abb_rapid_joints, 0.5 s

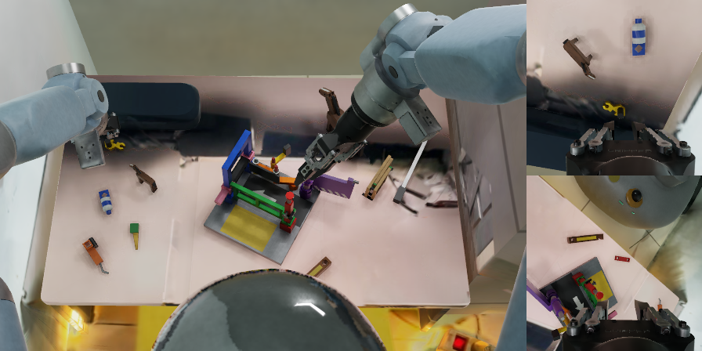R joints 66 71 -138 89 -45 33 39, 452 -113 253, -15 49 -86, -43 75 50, 37. L joints -36 -74 124 -57 15 -20 17, 669 247 72, 34 4 -94, -13 99 0, 26. Camera 5 8 1215, 43 -5 -90, -11 -99 0
T_ROB_R: MoveAbsJ [66.1,71.3,-138.2,88.7,-44.9,32.8,39.5], vmax, fine, tool0;
T_ROB_R: g_MoveTo 36.6;
T_ROB_L: MoveAbsJ [-36.1,-74.1,124.4,-57.2,15.5,-19.6,17.2], vmax, fine, tool0;
T_ROB_L: g_MoveTo 25.6;

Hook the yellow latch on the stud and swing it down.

T_ROB_R: MoveAbsJ [61.2,71.9,-145.0,89.8,-24.6,35.1,31.4], vmax, fine, tool0;
T_ROB_R: g_MoveTo 37.7;
T_ROB_L: MoveAbsJ [-35.6,-73.4,122.9,-57.2,16.2,-19.8,17.8], vmax, fine, tool0;
T_ROB_L: g_MoveTo 26.7;
